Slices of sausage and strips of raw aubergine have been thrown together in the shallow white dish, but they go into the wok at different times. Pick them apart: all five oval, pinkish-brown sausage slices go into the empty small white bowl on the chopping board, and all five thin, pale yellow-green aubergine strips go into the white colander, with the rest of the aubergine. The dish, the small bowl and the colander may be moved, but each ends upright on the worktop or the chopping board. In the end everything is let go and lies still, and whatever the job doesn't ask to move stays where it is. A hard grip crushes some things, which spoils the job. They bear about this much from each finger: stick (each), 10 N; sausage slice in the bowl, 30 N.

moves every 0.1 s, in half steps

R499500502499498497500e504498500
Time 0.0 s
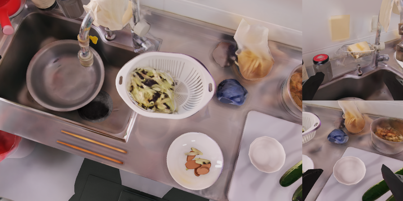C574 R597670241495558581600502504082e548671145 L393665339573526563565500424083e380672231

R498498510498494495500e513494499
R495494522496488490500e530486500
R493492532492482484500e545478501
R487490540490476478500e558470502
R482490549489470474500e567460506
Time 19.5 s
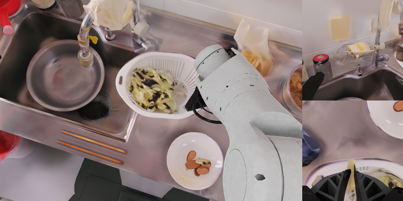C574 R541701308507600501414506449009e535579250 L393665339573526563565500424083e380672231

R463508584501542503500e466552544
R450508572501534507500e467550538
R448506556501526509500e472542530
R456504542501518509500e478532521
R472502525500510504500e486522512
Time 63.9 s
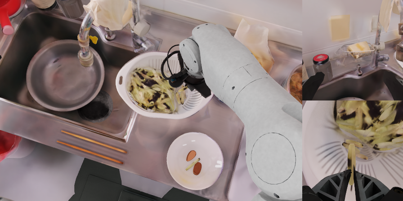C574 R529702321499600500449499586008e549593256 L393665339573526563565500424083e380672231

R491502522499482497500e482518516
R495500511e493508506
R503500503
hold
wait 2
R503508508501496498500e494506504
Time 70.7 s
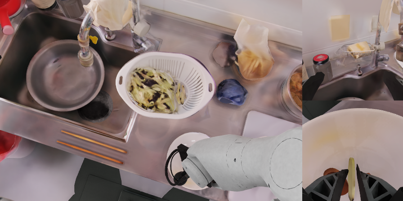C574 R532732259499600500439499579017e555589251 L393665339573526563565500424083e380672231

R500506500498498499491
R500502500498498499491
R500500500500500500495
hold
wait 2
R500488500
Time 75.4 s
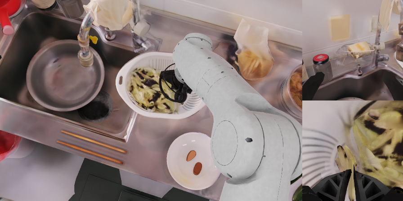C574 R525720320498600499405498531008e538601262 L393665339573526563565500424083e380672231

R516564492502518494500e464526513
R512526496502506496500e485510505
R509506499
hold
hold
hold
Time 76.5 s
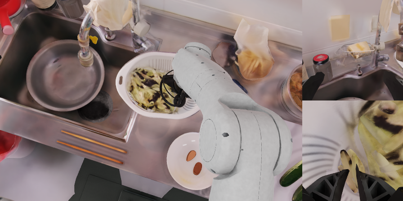C574 R526726320500600500407500536015e535603263 L393665339573526563565500424083e380672231

hold
R500484500
R500470500
R504442486500504500519
R504424469500506500519
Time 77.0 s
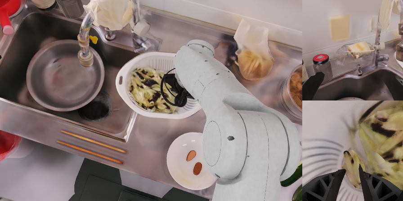C574 R527718317499600499407500538028e535597261 L393665339573526563565500424083e380672231

R509422454501506498511
R510430441501504498500
R510438430500504500500e522424447
R510440430502506501500e523428440
R509444426500506500500
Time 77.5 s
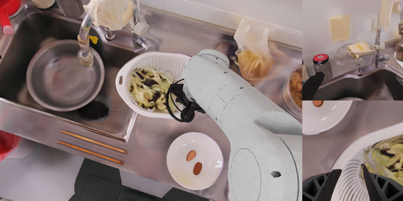C574 R530702301500600500410500543034e539579249 L393665339573526563565500424083e380672231

R510446424500506500500
R506468455
R501488487
hold
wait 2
R513510490e513502499
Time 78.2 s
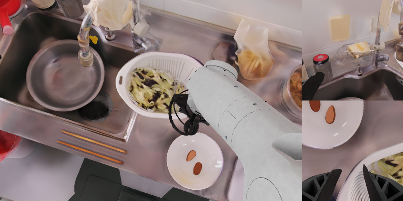C574 R531697294500600500410500545034e542572242 L393665339573526563565500424083e380672231

R540540456500502496500e549512497
R563576412496504494500e592528493
R556596376493502497500e616546488
R532594368494500504500e617554480
R503574384499498508500e597552476
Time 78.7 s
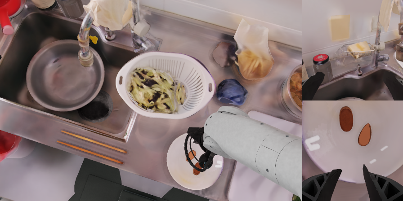C574 R543715272502600501411502545034e562580239 L393665339573526563565500424083e380672231

R491544423500498506500e562536481
R491518464e525516491
R498504490
hold
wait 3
R495506491
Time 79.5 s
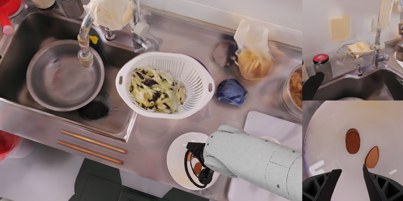C574 R542719265500600500410500545034e569584237 L393665339573526563565500424083e380672231

R492512484500498500500
R488516478
R487516479499496502500
R487518479
R490520478498496499500
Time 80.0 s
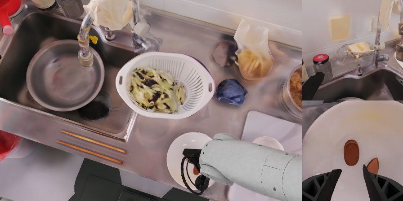C574 R540723260500600501409500543034e570586238 L393665339573526563565500424083e380672231

R493522482498494499500
R493524486
R497528492
R499532497
R501532498
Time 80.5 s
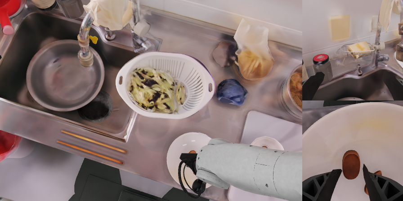C574 R539730259500600500409500541034e569591243 L393665339573526563565500424083e380672231

R499522497
R499512497
R500508500
R500506500500498500483
R501504498500498500483
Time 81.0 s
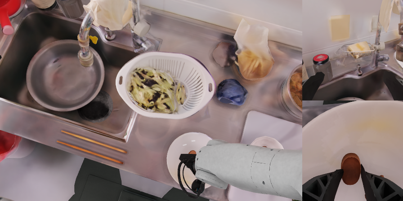C574 R539732258500600500408500540025e569593244 L393665339573526563565500424083e380672231

R501502498500500500490
R500502500500500500495
R500502500500500500495
R501500498500500500495
R501488498500500500505
R500476500
R517442505
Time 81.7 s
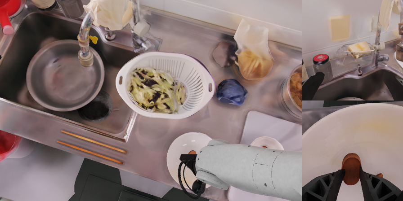C574 R539728258500600500408500540023e569590241 L393665339573526563565500424083e380672231

R532414507
R557408515
R568414518
R547450513
R517482511
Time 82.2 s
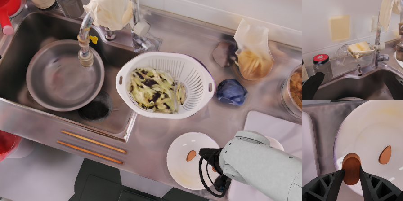C574 R550711260500600500408500540023e572577225 L393665339573526563565500424083e380672231

hold
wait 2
R515500511499504502500e506504496
R557498535501512503500e522514488
R616500555504522502500e539526475
R663500551503530499500e549534466
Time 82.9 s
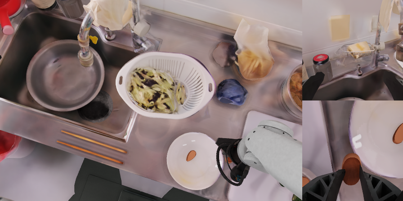C574 R565711267499600501413498549023e576580222 L393665339573526563565500424083e380672231

R682502526499534497500e550538464
R666502502499530497500e542536468
R612504491498520499500e526524479
R548502494498510499500e510510491
R509502499
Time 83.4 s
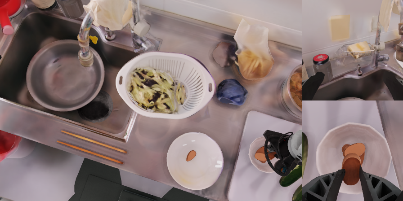C574 R593711268500600500423500563023e584586216 L393665339573526563565500424083e380672231

hold
hold
hold
R504510502
R510522502
R512528503
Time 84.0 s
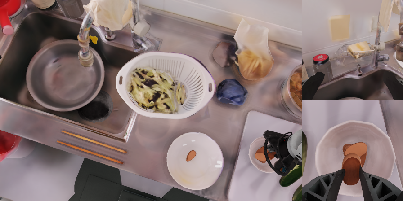C574 R594714268500600500423500563023e584588217 L393665339573526563565500424083e380672231

R507528503
R506528502500502500500
R504530502
R502530501
R502530501
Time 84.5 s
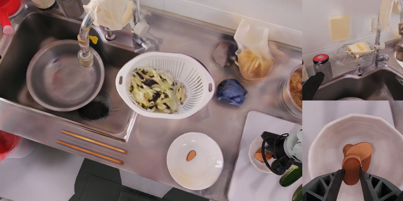C574 R595721269500600499423500564023e586592220 L393665339573526563565500424083e380672231

R502518501502502501514
R500506500502502501510
R499500502500500500505
hold
hold
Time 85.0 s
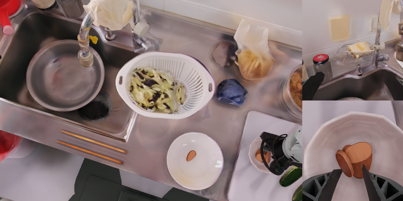C574 R595723269500600500424500565033e586593221 L393665339573526563565500424083e380672231

hold
R500484500
R500470500
R487454501
R473448497
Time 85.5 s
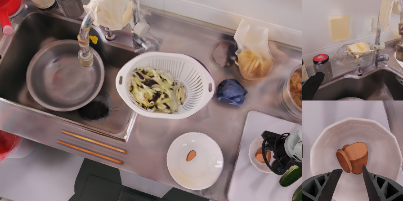C574 R593716269500600500424500565033e585590219 L393665339573526563565500424083e380672231

R460450498
R454456496
R470476498
R491492501
hold
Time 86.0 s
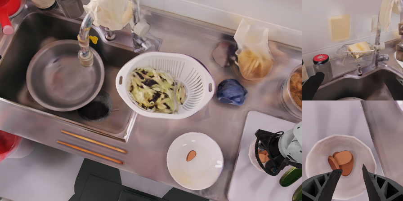C574 R586710268500600500424500564033e581584217 L393665339573526563565500424083e380672231

hold
R488500508e495498507
R452504527504500500500e483492525
R402510543508498501500e467488553
R359520543506498502500e450488572
R334530524e440496586
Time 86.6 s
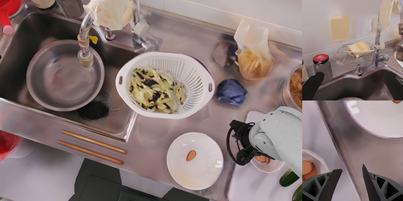C574 R565712277500600505425497566033e574582227 L393665339573526563565500424083e380672231

R329538493495496502500e436504586
R345540467493496501500e437510578
R379536458492496499500e446512562
R423524466494496500500e464510539
R468510482e487506516
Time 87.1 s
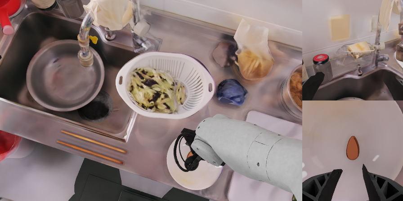C574 R536719271500600500424500565033e562583242 L393665339573526563565500424083e380672231

R493502495
hold
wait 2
R496510498
R493520495499502502500
R494526493
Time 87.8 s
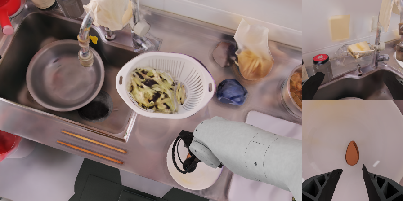C574 R535722270500600500424500565033e562585244 L393665339573526563565500424083e380672231

R495526496500502500500
R499526497
R499526497500502500500
R500528500
R501530498
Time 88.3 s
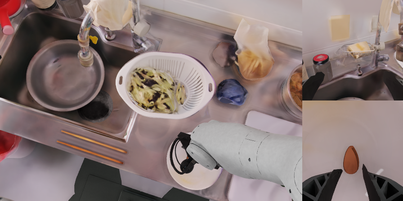C574 R534728270499600500425499566033e562590248 L393665339573526563565500424083e380672231

R503532499
R503522499
R502512501
R502508501
R502506501500500500483
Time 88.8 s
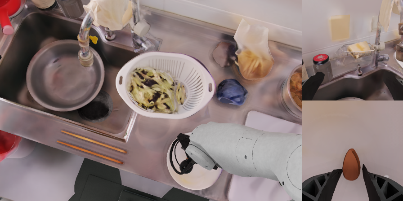C574 R535732270499600500425500566029e562593250 L393665339573526563565500424083e380672231

R502504501498500499483
R502502501500500500490
R500500500501500498495
R500500500500500500495
R500500500500500500495
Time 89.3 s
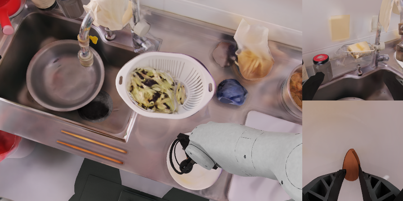C574 R535732270500600500425500566021e562593249 L393665339573526563565500424083e380672231

R500488500500500500505
R503476499
R519442501
R534412501
R557406504
